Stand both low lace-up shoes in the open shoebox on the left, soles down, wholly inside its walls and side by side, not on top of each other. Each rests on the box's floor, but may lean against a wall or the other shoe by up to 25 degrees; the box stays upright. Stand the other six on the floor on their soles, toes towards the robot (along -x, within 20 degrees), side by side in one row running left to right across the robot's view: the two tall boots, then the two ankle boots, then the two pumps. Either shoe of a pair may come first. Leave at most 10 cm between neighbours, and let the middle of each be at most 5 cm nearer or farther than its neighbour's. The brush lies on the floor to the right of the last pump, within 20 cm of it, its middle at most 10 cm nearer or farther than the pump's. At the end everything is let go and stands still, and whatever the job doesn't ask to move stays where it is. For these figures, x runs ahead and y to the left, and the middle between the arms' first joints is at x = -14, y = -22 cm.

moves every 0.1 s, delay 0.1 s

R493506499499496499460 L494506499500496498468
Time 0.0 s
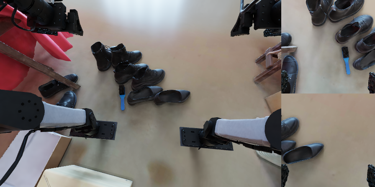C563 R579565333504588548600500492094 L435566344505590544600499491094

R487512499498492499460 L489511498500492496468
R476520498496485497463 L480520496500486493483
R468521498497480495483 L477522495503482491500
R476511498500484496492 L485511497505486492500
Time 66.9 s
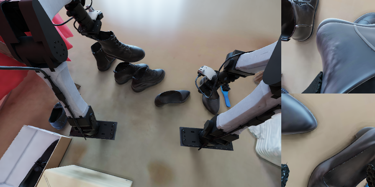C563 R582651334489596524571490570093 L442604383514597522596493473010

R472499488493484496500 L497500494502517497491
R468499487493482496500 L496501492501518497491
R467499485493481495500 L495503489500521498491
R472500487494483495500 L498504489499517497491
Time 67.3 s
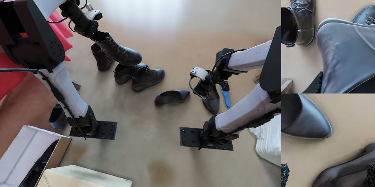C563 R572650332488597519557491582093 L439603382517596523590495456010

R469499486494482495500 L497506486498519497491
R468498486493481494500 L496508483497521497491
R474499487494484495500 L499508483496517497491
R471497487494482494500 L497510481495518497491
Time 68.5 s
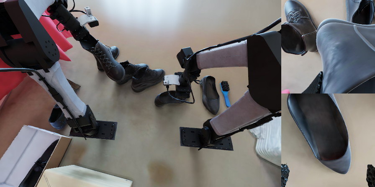C563 R541647325492600506504495600093 L430603378521595521552508415010

R474500494496483492500 L496530475487517499491
R475504492495483491500 L495536474485520500491
R475506492495483490500 L494543472484523502491
R476507492496484491500 L491549471484524503491
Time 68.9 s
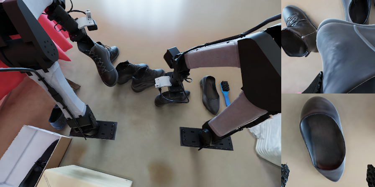C563 R531645323495600504486495599093 L428604377521596520533513407010

R490507495497490492500 L491557471483524506491
R499507497497495493500 L489562473483524509491
R503505498497497494500 L490565480485521512491
R503505499497498495500 L492564485487518513491
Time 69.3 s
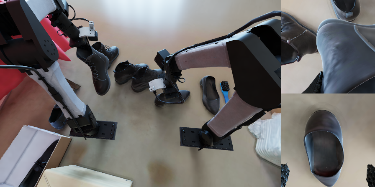C563 R526646322497600503477496597093 L427613373519597512509511401010

R503505499497498495500 L493561487488514513491
R503505499498498495500 L496550487488510511491
R502505499498498496500 L497545487488506509491
R501503498499498497500 L497543486487503508491
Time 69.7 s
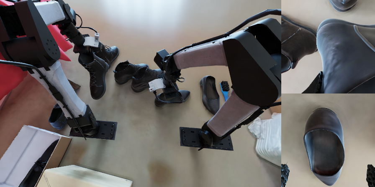C563 R527646322500600502476498597093 L426622373511599512495512401010

L497544484487502508491
L497544481486501507491
L497543480485501507491
L496540481485500507491
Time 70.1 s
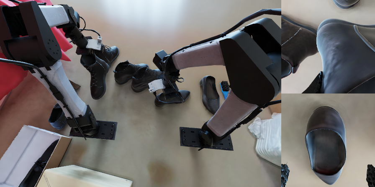C563 R527647322502600501474499597093 L426626374508599513492514401010

L496540481485500507491
L497540480485500507491
L497538479485500506491
L496535478485500506491
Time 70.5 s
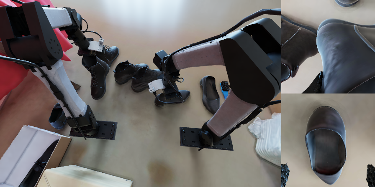C563 R527647322502600501474499597093 L426629375506599513490514401010

L495533477485499505491
L495531477485499505491
L495531477485499505491
L495531477484499505491
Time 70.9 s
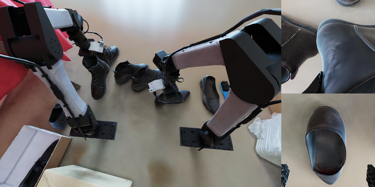C563 R527647322502600501474499597093 L426630375505599513490514401010

L496528477485499504491
L497520480488499503491
L498509483492499502491
L499502489495499501491
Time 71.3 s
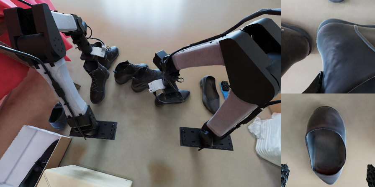C563 R527647322502600501474499597093 L425637372502600505490505401010

L500500493496499500491
L501499495
L501499497
hold
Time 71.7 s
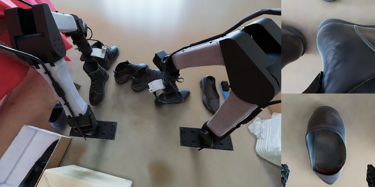C563 R527647322502600501474499597093 L425638370501600501490501400010

hold
L500499503
L500499503
L500498503
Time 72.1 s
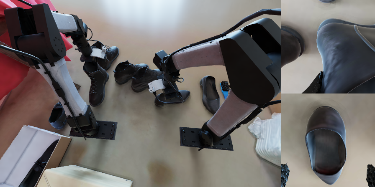C563 R527647322502600501474499597093 L425638369501600499490500400010

L500498503
L500498503
L500498503
L500499502
hold
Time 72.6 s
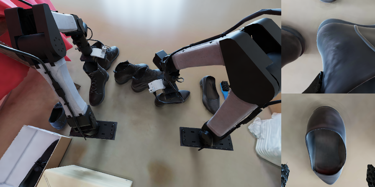C563 R527647322502600501474499597093 L425638370501600500491500400010

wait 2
R497512504502500502500 L499508504503501501491
R493523508505499504500 L498517508505501501491
R494535506504499503500 L499524505504500501491
R497541501503498503500 L499531502503501501491
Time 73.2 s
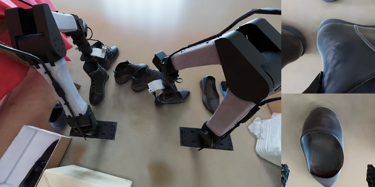C563 R526650323501600503474498597093 L425639370501600501490501400010

R498539500502499502500 L499528499
R498536501502499503500 L499523500
R497533501502499502500 L499518501502501500491
R499533498501499502500 L499516501
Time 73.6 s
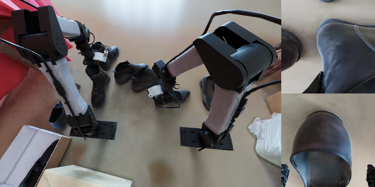C563 R527662322502600502474498596093 L426645369501600500490500400010

R500528496 L500514500
R501523495500499501500 L499512499
R500517496 L499509499
R500514495499500501500 L499508499
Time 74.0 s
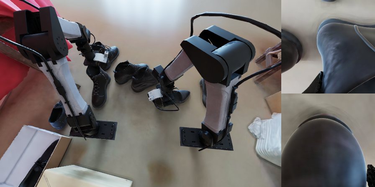C563 R527671322502600501473499596093 L426647370501600501490501400010

R501509495 L499508499
R501506495 L499508499
R500503496 L499507499
R500503496 L499505500
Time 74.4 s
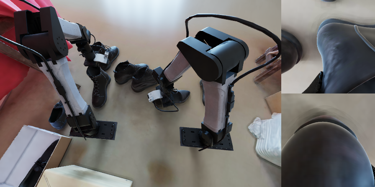C563 R527673321503600501473500596093 L426648370501600501490501400010

R501503496500500502460 L499505500501500500536
R501503496500500502460 L499504500500500500536
R501502495499500501460 L499505497499500500527
R501502495499500501460 L499507485494500500500
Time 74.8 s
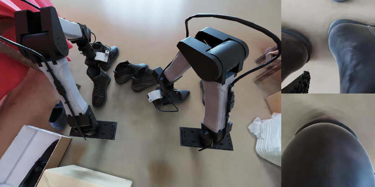C563 R527673322502600501473499596075 L426647374501600508490508401044

R501502496499500501460 L499507484494500500500
R501502496 L499507485494500500500
R501502496 L498502494497500500500
R501494496 L497489505
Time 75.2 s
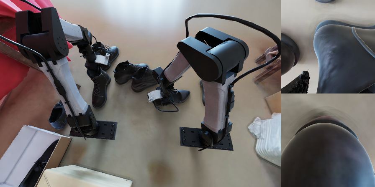C563 R527673322502600501473499596075 L426649368501600500490500401045

R501486496 L497479507
R501474496 L497463508503500500500
R501462495 L497447512505500500500
R502454497 L497434513506500500500
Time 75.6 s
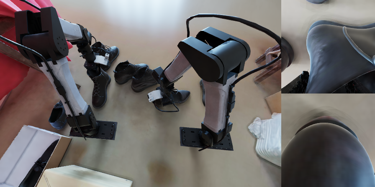C563 R527671321502600501473500596075 L426647366501600496490496401045

R502453498 L497425512507500500500
R504466497 L498435510507500500500
R504478497 L499450506506500500500
R502484500 L500465503504500500500
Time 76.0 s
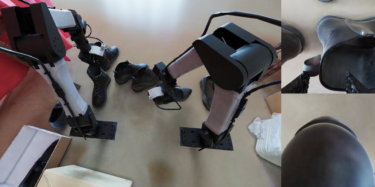C563 R527662320501600501473500596075 L425632369500600498490498401045

R500485503 L500471504505500500500
R499485505 L499469508507500500500
R498485506 L499468511508500500500
R498486507 L499467512509500500500
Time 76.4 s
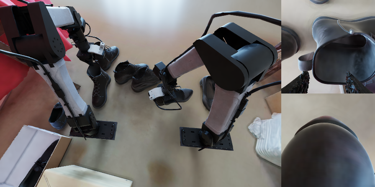C563 R528661319502600499473502596075 L426630366501600494490494401045

R499490506 L499469513509500500500
R501496502 L499472512509500500500
R502500500 L499474512509500500500
R502501499 L499475512509500500500
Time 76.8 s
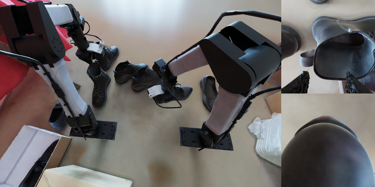C563 R526658320501600500473500596075 L426628366501600493489494401045

L499475513509500500500
L499475513510500500500
L499478512509500500500
L500486508506500500500
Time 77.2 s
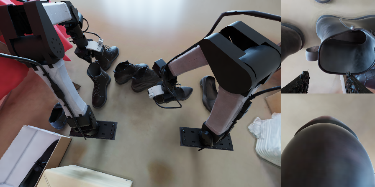C563 R527658320501600500473500596075 L425624368500600498489498401045

L501496505
L502503502
L502504501
L502504501
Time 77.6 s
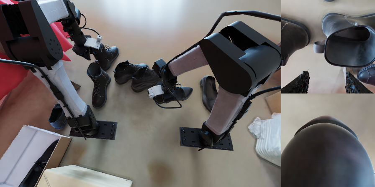C563 R527658320501600500473500596075 L425621369500600502489502401045

L502504501
L501504501
L501503501
L501504501
L501503501
L501503501
L500503501
L500503501
L500503501
L500503500
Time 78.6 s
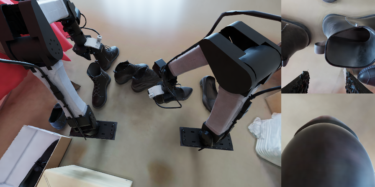C563 R527658320501600500473500596075 L425621369500600502489502401045

L501503500
L500503500
L500503499
L500503499
R503498501500504500490 L501503499499487499540
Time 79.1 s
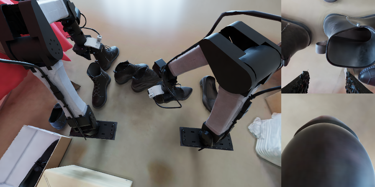C563 R527658320501600500473500596075 L425621370500600503489503401045

R506495503500508500490 L501503499498474498540
R511492505500515500490 L501503499498455497531
R516490508500521500490 L500502499498441497510
R518489509499526500490 L500501499498429497506
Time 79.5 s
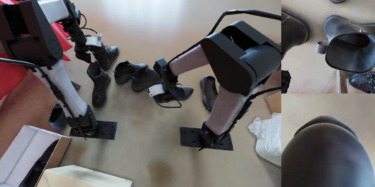C563 R528658322500600501479499598075 L425621370501600502514502401091

R519489508498528499490 L500501499498422496500
R519490507498529499490 L500501499498418496500
R518489509498529499490 L500501499498416496500
R517488512499530500490 L499501499499415496500
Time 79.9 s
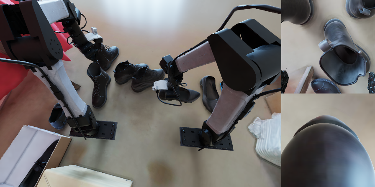C563 R534657324501600500504500600075 L425622370502600501575499433093

R516487514500530500490 L499500499499414496500
R516488514500530500490 L499499500499420497500
R517488513499530500490 L498497502500426497500
R517488513499530500490 L494497498501443499500
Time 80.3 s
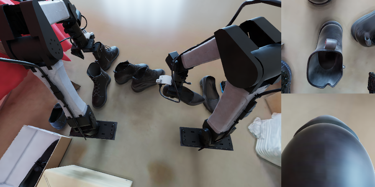C563 R539656328501600500532500595075 L426623369504600501600496504093

R517489513499530500490 L491498494501458500500
R517490512498530500490 L485499487502466502500
R517491511498530500490 L480496483503469504500
R518493510497530500490 L476493481505469505500
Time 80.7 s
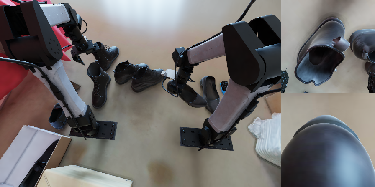C563 R544654333501600501557499582075 L424627366505600498589497545093

R518495509497530500490 L473490483508469506500
R518496509496530500490 L473490484509469506500
R518498509496530500490 L472492484508469507500
R518500508495530500490 L472492485508469507500
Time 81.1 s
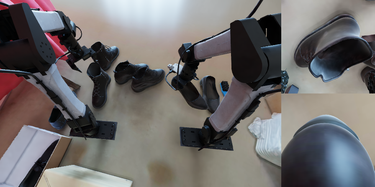C563 R550651338501600502577498564075 L419629357505600499573497568093

R518503507494530500490 L472493485507469507500
R519504507493530500490 L472493484506469508500
R519505508494530500490 L471493484506469508500
R519506509494530500490 L471493483505469508500
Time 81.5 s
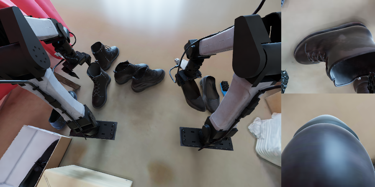C563 R556651342501600502592499540075 L414631350504600501551497586093

R519508509493530500490 L471493482505469508500
R520514516495529500490 L471493482504470508500
R521520523498528501490 L471494481504470509500
R514517517498521501490 L476492488504478508500
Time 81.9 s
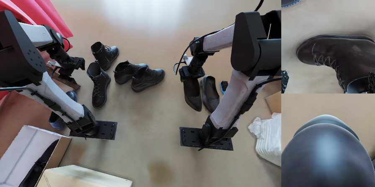C563 R562653348501600500599499514075 L408632343502600502525498597093

R511524512499517501490 L476493487503477508500
R509530510500515501490 L475493485503476508500
R507536509500512501490 L473495480502472509500
R506538506499509501490 L472495477502470509500
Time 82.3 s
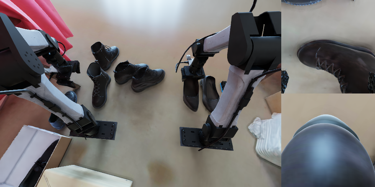C563 R566660350501600499600499499075 L404634338500600502504498600093

R503534504499506501490 L471495478502470509500
R501532502499504501490 L471495477501470509500
R501527500498504501490 L471495477501470509500
R501524497497503501490 L471495476500470509500
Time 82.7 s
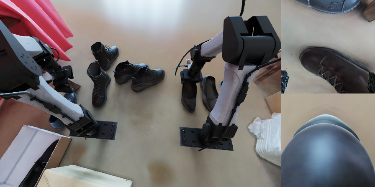C563 R567668351501600498600499495075 L398636331498600500476499597093

R501518496497503501490 L472496475500470508500
R501513497498503501490 L472496475500470508500
R501510498498503501490 L472497475500470508500
R501510497498503501490 L473497474499470508500
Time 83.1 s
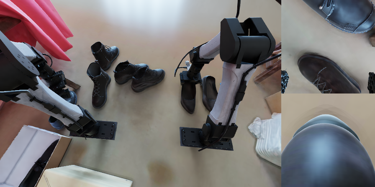C563 R567671351501600498600499495075 L392638324497600498450500586093

R501510497498503501490 L473497474498470508500
R501510497498503501490 L474498473497470508500
R500509497498503501490 L475500472497471507500
R500508497 L475503470496471506500
